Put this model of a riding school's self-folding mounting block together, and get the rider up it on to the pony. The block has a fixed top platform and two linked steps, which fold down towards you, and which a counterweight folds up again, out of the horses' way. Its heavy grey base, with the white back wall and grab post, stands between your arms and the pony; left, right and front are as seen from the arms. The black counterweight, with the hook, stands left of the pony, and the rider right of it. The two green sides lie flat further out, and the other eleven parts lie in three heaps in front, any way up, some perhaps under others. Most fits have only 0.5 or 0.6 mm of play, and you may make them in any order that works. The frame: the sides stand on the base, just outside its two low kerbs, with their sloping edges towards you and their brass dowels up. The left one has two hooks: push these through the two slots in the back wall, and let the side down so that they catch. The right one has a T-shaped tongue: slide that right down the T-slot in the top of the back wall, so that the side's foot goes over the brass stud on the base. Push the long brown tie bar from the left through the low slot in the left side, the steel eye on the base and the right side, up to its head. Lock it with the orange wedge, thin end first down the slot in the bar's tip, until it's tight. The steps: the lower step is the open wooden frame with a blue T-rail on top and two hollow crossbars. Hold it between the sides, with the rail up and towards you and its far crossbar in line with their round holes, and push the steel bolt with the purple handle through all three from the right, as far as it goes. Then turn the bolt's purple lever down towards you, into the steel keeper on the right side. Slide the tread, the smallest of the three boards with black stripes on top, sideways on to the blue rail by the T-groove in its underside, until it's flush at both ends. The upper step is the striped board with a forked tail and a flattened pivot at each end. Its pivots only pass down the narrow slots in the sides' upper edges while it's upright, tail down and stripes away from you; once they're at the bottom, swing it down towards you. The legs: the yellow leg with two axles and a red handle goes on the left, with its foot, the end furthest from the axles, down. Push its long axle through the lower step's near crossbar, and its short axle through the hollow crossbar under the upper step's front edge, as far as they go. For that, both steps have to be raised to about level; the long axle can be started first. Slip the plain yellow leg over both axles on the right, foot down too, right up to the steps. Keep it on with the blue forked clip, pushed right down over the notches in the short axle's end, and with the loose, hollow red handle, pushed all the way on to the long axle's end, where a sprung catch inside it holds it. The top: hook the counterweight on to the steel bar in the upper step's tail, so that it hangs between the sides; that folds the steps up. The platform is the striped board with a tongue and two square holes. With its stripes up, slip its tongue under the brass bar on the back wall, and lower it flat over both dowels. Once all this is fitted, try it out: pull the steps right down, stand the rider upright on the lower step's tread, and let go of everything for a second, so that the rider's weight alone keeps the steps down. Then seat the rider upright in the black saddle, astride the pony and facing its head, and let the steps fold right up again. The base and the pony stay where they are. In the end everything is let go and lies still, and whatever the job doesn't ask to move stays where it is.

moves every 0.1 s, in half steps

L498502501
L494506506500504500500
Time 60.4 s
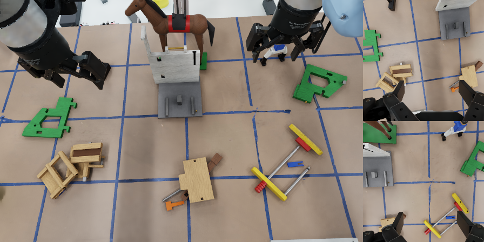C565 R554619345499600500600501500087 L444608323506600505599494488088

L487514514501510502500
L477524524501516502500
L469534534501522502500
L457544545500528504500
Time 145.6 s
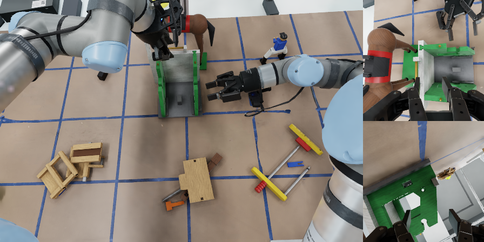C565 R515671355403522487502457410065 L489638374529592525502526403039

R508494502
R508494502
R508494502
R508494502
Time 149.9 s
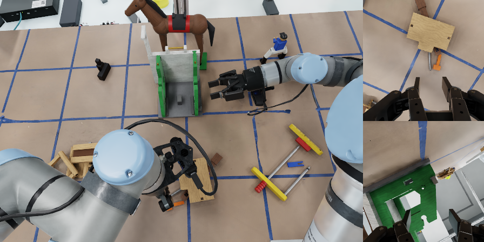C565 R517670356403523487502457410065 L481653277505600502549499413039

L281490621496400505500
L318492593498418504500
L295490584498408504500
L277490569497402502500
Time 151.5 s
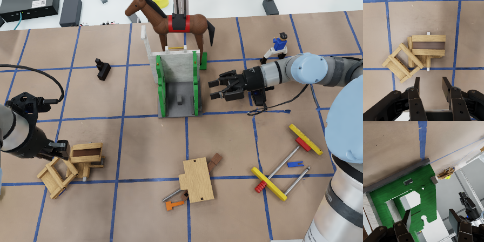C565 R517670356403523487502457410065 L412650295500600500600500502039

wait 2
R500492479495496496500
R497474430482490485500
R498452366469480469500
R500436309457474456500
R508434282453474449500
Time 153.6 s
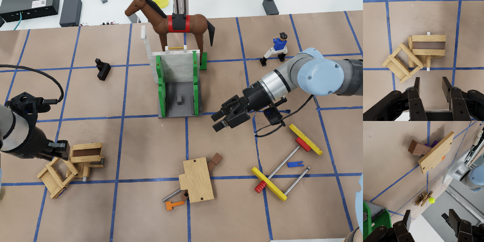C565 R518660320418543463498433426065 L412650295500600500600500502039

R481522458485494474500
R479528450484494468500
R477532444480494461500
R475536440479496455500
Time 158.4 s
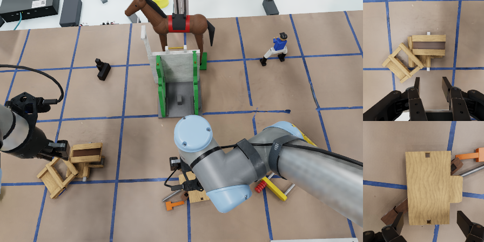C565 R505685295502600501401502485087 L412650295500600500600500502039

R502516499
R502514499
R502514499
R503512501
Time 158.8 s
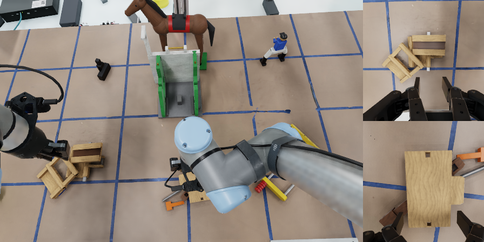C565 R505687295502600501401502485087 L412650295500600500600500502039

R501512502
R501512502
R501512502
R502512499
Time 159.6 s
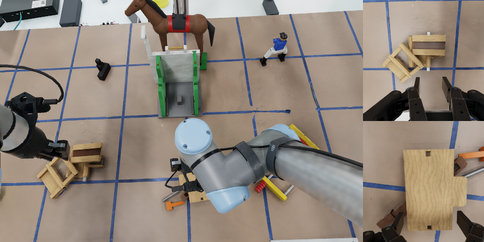C565 R505689295502600501401502485087 L412650295500600500600500502039

R503510501
R501508502
R501506502
R500506500
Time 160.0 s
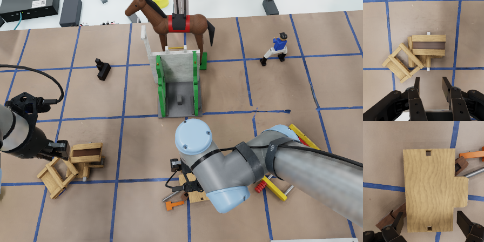C565 R505690295502600501401502485087 L412650295500600500600500502039

R500504500
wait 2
R502502499500500500460
R502502499500500500460
R502502499500500500460
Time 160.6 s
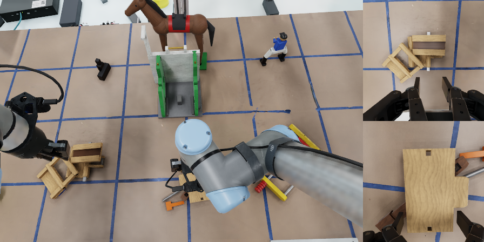C565 R505690295502600501401502485081 L412650295500600500600500502039

hold
R500502500500500500460
R500502500500500500460
R500502500500500500460
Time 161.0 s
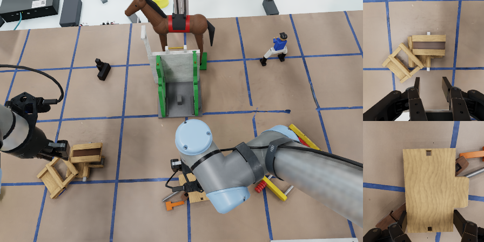C565 R505690295502600502401502485075 L412650295500600500600500502039

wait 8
R502490499
R502478499
R502472499
R501462502
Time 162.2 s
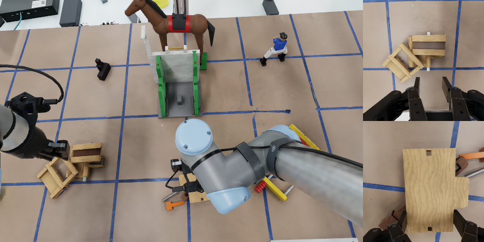C565 R506688295502600501401502485075 L412650295500600500600500502039

R499456503
R499452503
R499456503
R499458503
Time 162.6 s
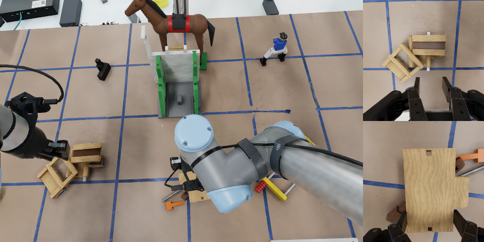C565 R506683295502600501401502485075 L412650295500600500600500502039

R500460500
R500468500
R500478500
R498486501
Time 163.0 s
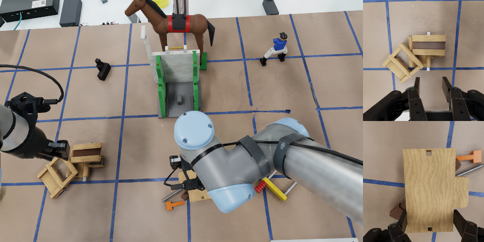C565 R506680295502600501401502485075 L412650295500600500600500502039

R498492501
R498494501
R498496501
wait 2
R500498504500498500490
R504498511500496500490
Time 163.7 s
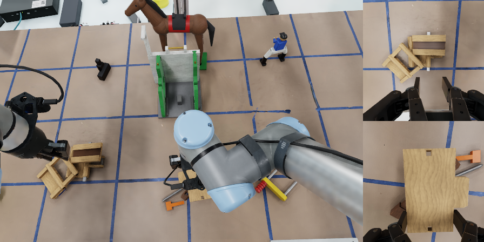C565 R506679295502600501401502485075 L412650295500600500600500502039

R510500526500490500490
R519502542499486498490
R529504559499480498490
R539506577499474498490
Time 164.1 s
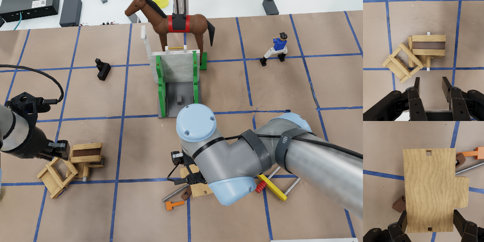C565 R507679299502600502402503480075 L412650295500600500600500502039

R549508592497468499490
R562510605498464501490
R573512617498460501490
R584512625498456501490
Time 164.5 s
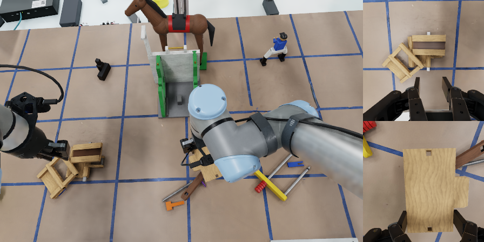C565 R514680311502600501406502466075 L412650295500600500600500502039

R595514632498452501490
R606514640498450501490
R618516640498448501490
R630518640498446501490
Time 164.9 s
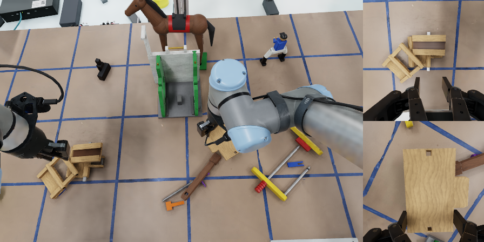C565 R526681327501600501415502447075 L412650295500600500600500502039

R640520637498446501490
R648522632498446501490
R653522625498446501490
R657522616498446501490
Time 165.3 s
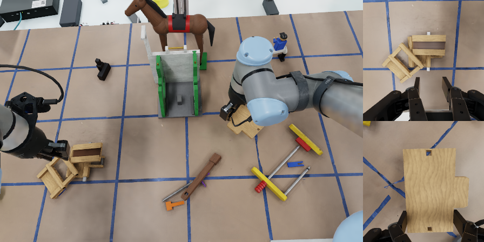C565 R543683344501600501429501430075 L412650295500600500600500502039

R659522607498448501490
R658522597500450500490
R653522588500454500490
R646522576500456500490
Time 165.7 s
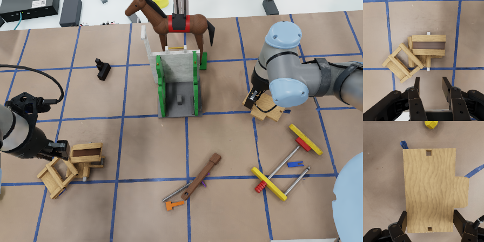C565 R561686356500600501445501416075 L412650295500600500600500502039

R636520566500460500490
R621518556500466500490
R605516544500470500490
R583514533500476500490
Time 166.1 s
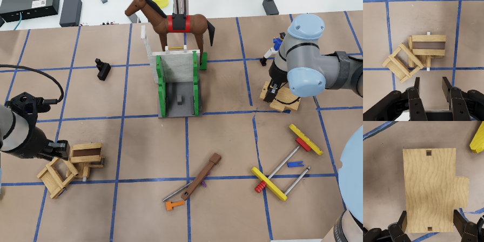C565 R576688363500600501458501409075 L412650295500600500600500502039

R561510523500484500490
R540508514498490501490
R523506508
R514504504
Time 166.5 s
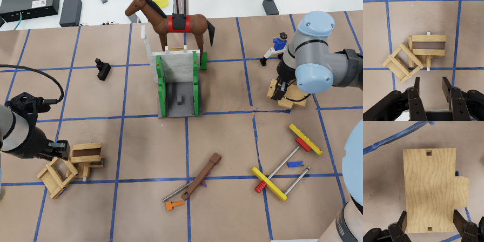C565 R581688365500600501463501407075 L412650295500600500600500502039

R507504501
R504502500
hold
hold
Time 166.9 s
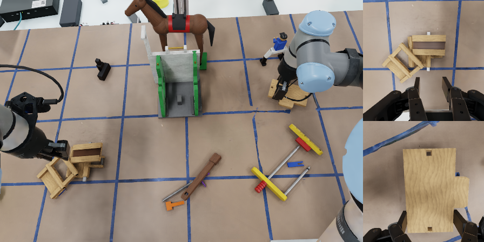C565 R582688365500600500464500407075 L412650295500600500600500502039

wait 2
R500508500
R500514500
R500518500
R500518500
R499518498
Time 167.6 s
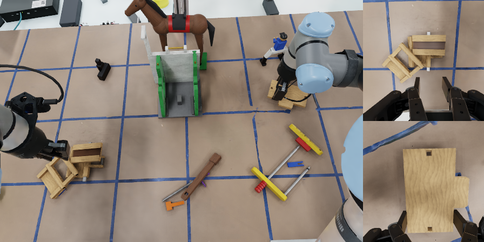C565 R582690365500600500464500407075 L412650295500600500600500502039

R499518498
R499516498
R500516500
R500514500
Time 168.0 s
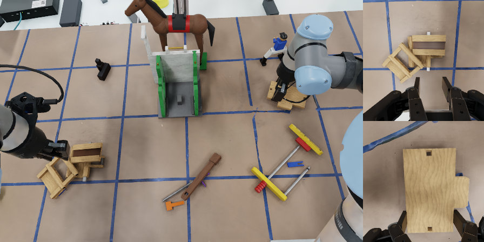C565 R582692365500600500464500407075 L412650295500600500600500502039

R500512500
R499510498
R499510498
R499510498
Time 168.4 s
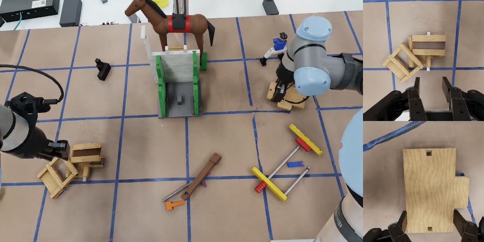C565 R582693365500600500464500407075 L412650295500600500600500502039

R499510498
R499510498
R499510498
R499508498
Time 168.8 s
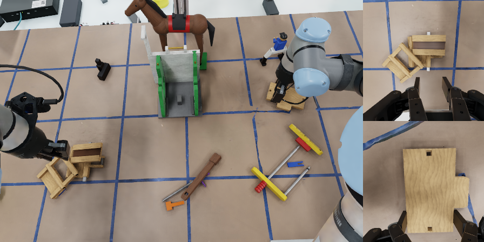C565 R582694365500600500464500407075 L412650295500600500600500502039

R499508498
R500508500
R500508500
R500510500
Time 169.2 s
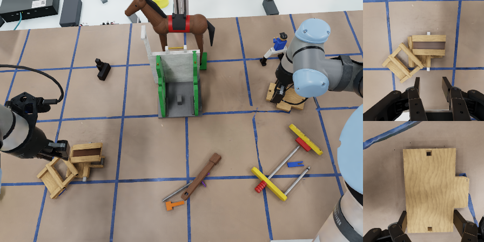C565 R582695365500600500464500407075 L412650295500600500600500502039

R500508500
R499506498
R499504498
R501504497
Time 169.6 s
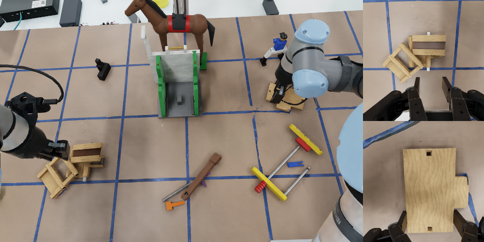C565 R582696365500600500464500407075 L412650295500600500600500502039

hold
hold
R500502500501500502514
R499502498501500502512
R499502498501500502512
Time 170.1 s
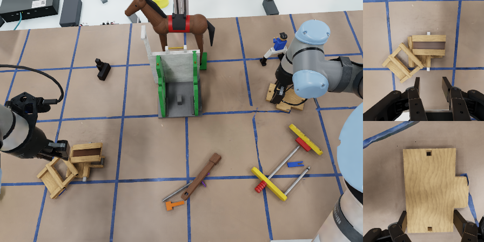C565 R582696365499600500464500407077 L412650295500600500600500502039

R499500498500500500512
R500500500500500500508
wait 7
R500488500
R500476500
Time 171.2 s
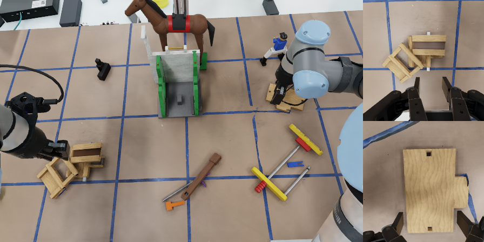C565 R582696365499600500464500407087 L412650295500600500600500502039

R500470500
R500460500
R500456500
R500452500
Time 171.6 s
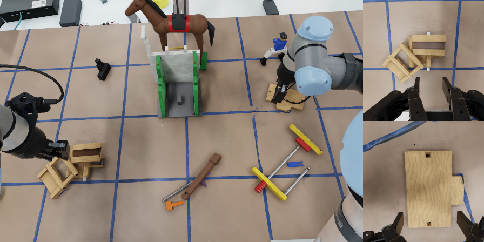C565 R582692365499600500464500407087 L412650295500600500600500502039

R500456500
R500456500
R501458502
R501466502
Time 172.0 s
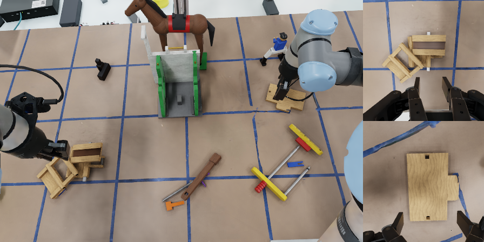C565 R582687365499600500464500407087 L412650295500600500600500502039

R501476502
R500484500
R500490500
R500494500
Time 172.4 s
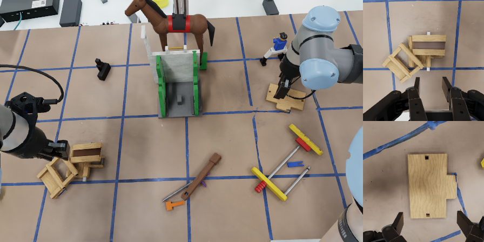C565 R582685365499600500464500407087 L412650295500600500600500502039

R500496500
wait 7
R500500500
R503496498500496500500
R508490493500492500500
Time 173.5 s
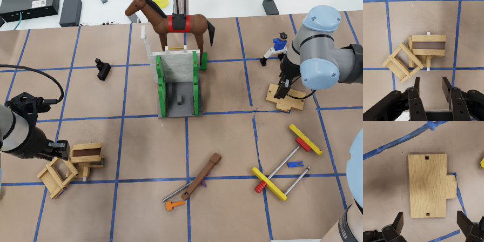C565 R582684365499600500464500407087 L412650295500600500600500502039

R513482486500484500500
R518474479500478500500
R523466471500472500500
R527460466500466500500
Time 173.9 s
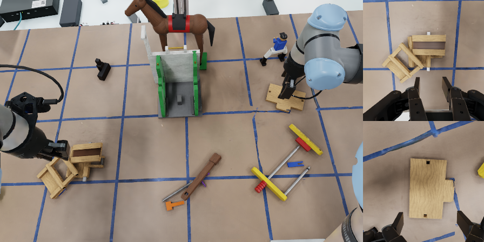C565 R584682363499600501472500404087 L412650295500600500600500502039

R532454459500460500500
R535448453500454500500
R538444446500448500500
R540440441500442500500
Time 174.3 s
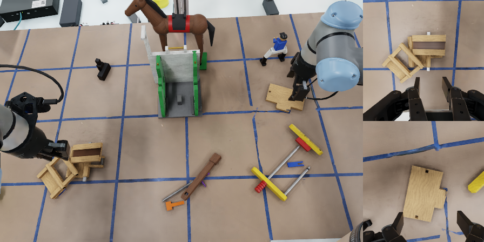C565 R589675358499600501490501400087 L412650295500600500600500502039

R541438433500438500500
R542436428500436500500
R541434422500432500500
R541434417500430500500
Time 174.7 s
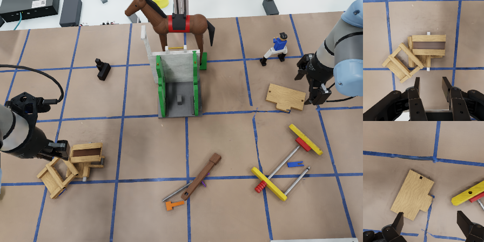C565 R594668349499600501517501401087 L412650295500600500600500502039

R540436413499428498500
R538438409499426498500
R537440408499424498500
R535444404500422500500
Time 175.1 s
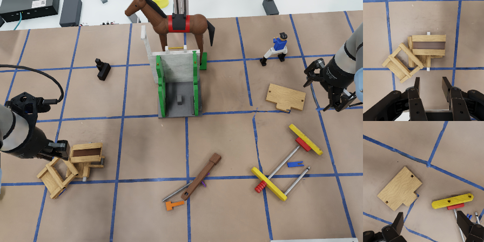C565 R598660339499600500546501411087 L412650295500600500600500502039

R531448404500422500500
R527452402500422500500
R524454404500424500500
R521458403500424500500
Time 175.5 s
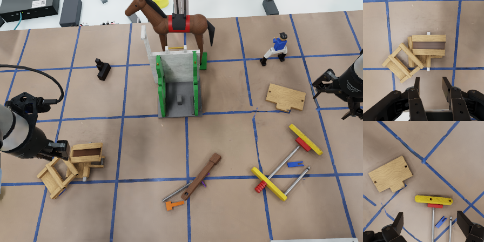C565 R602654328499600500572501430087 L412650295500600500600500502039

R518462405500426500500
R514468407500428500500
R512472411500430500500
R507476415499432498500
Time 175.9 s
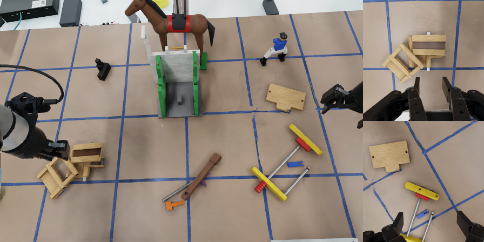C565 R604649316499600500589501455087 L412650295500600500600500502039

R506480421499436498500
R504484426499440498500
R503486432500446500500
R501490437500450500500
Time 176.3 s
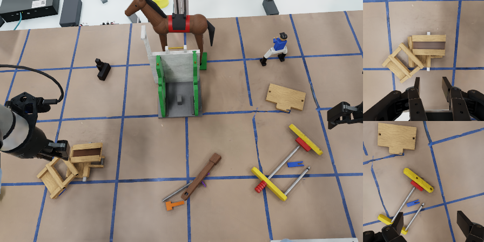C565 R605647308500600500598500479087 L412650295500600500600500502039

R501492444500456500500
R500494452500462500500
R500496459500468500500
R498498469500474500500
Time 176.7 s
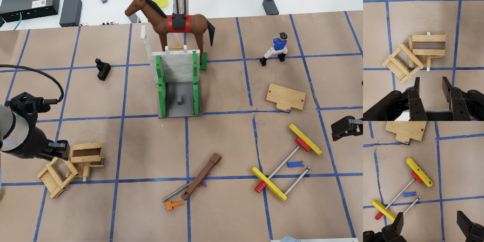C565 R605646302500600501600500496087 L412650295500600500600500502039

R499498478500482500500
R498500485500488500500
R500500491498494501500
R500500496
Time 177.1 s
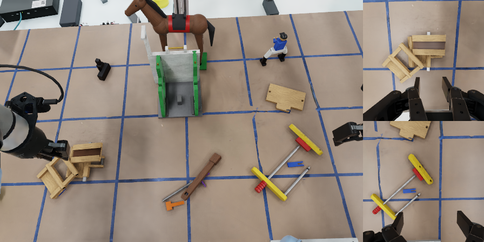C565 R605646300500600501600500502087 L412650295500600500600500502039

hold
hold
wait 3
L502498503499506498500
L505496509497512499500
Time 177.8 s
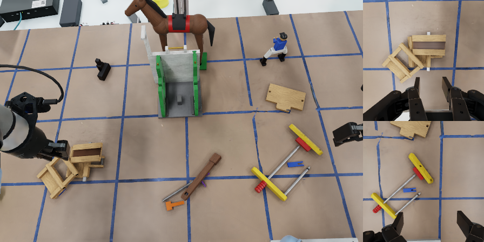C565 R605646299500600500600500502087 L412650295500600500600500501039

L511492515495522498500
L516488521495530498500
L523486528492540498500
L529484534491550496500
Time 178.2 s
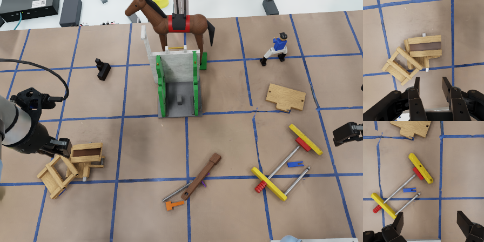C565 R605646299500600500600500502087 L414649297501600497599499490039

L534482540488558495500
L540480546488566495500
L547480551487574493500
L555480556484582493500
